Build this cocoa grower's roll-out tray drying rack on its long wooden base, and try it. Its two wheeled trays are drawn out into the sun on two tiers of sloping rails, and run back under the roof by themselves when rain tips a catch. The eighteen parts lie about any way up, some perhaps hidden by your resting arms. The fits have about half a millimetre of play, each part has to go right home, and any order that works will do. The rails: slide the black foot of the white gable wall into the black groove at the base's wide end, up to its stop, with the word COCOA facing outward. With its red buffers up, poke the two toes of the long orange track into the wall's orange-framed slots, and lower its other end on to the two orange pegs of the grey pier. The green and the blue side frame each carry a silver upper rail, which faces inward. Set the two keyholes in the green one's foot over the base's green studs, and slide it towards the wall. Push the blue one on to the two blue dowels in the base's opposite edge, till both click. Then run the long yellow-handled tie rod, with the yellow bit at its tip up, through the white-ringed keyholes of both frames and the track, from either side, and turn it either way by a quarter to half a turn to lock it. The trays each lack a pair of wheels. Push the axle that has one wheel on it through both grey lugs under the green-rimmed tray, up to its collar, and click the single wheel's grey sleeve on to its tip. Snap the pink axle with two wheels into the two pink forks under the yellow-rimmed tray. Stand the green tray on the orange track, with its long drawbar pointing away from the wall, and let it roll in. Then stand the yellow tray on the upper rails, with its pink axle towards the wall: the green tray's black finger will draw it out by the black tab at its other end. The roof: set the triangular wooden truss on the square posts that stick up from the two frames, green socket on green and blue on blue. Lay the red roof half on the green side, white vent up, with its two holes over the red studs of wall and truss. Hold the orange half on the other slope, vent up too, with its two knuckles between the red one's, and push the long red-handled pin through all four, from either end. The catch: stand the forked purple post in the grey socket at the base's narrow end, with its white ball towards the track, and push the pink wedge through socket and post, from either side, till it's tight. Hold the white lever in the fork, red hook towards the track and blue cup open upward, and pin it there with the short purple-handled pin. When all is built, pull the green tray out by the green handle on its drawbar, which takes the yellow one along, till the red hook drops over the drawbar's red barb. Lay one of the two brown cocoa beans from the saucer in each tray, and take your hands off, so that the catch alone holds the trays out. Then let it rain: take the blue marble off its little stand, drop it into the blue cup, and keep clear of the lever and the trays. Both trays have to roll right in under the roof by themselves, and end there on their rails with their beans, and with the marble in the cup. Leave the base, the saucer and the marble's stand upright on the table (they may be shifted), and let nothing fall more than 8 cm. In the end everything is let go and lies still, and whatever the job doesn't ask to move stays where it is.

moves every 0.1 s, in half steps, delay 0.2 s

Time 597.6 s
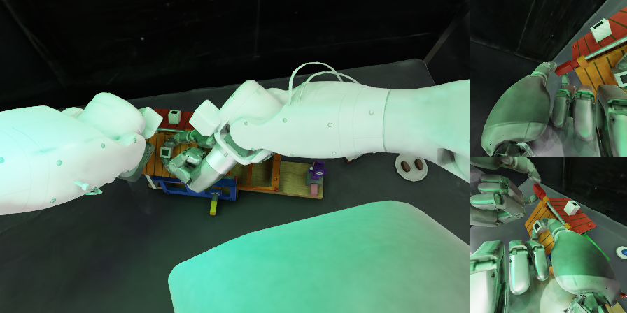C565 R469659326412528538520450584017e576588296 L449656338510550586497587450023e433553258

R500500500500500500514
R500500500500500500506
hold
hold
hold
hold
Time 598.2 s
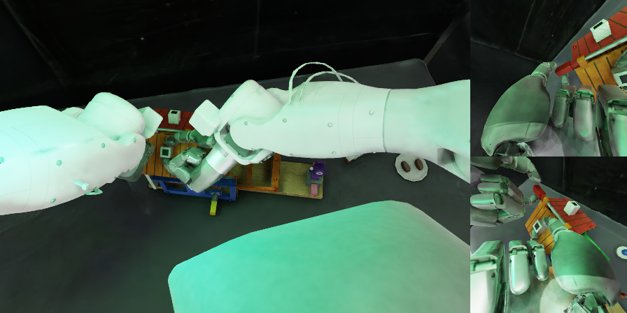C565 R469659326412528538520450584022e576588296 L449655338510550586498587450023e433553258

hold
R500498500500500500508
R500494498500500500508
R502494498500500500505
hold
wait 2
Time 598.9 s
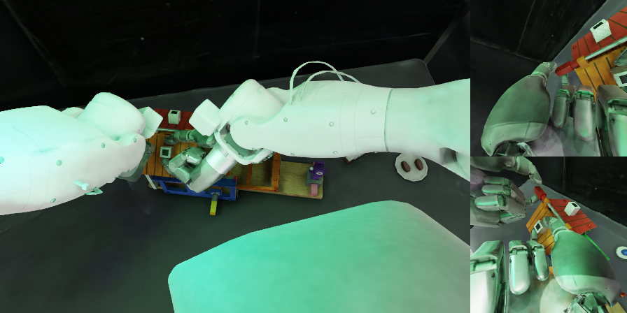C565 R469658325412528537520450584027e576588296 L449655338510550586498587450023e433553258

hold
R510500494
R517500489
R518500492
R516500491
R514500493
R514498493
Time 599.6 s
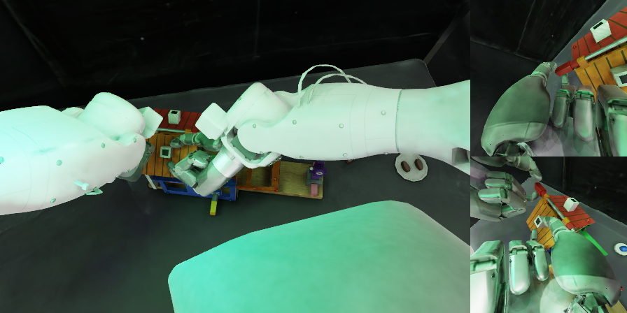C565 R472658323412528537519450584027e579587296 L449655338510550586498587450023e433553258

R513498495
R511500496
R509500496
R509500496
R509500496e504488499
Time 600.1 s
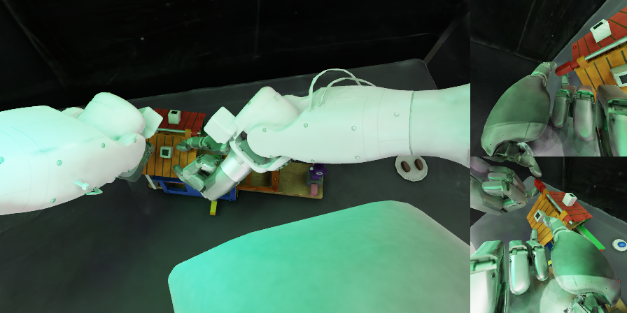C565 R476657321412528537520450584027e583586295 L449655338510550586498587450023e433553258

R507500497e502488498
R500486498
R500476498
R500476500
R500490500500500500523
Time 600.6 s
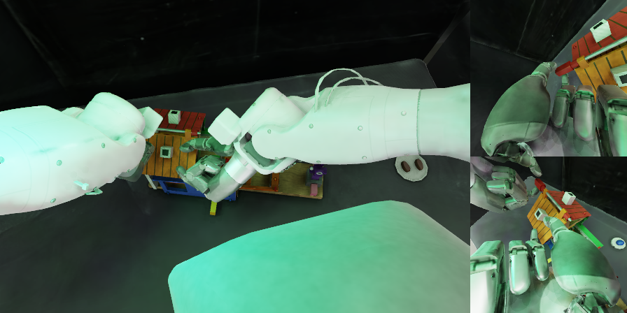C565 R477656320412528537520450584027e584584295 L449655338510550586498587450023e433553258

R500498500500500500523
R500500500500500500512
hold
hold
hold
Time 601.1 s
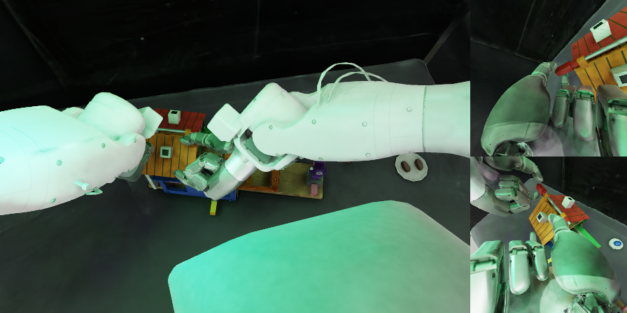C565 R477654321412528538520450584049e585581295 L449655338510550586498587450023e433553258

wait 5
R508500500507496495500e502490498
R527494498527486480500e505464495
R554484504552476463500e509432486
R578468516572470453500e514406475
R596448530588468446500e519392461
R600424539595468446500e522390450
R592408538591468451500e524398442
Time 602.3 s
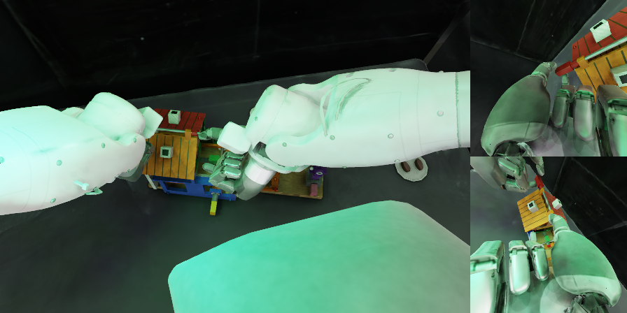C565 R491649322415538535485417554049e587567291 L449655338510550586498587450023e433553258

R573404529581472459500e522416441
R553416518564478470500e518436449
R529446507539486482500e512462466
R512478503513496495500e505486487
R502496500
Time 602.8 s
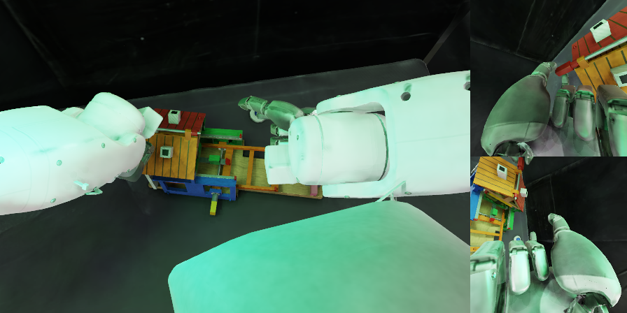C565 R510628330420541544448417482049e592545278 L449655338510550586498587450023e433553258

hold
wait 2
R500498502e500500500
R501498506502498498500e500500500
R500496510506498499500e500502502
R501494515508498500500e502504502
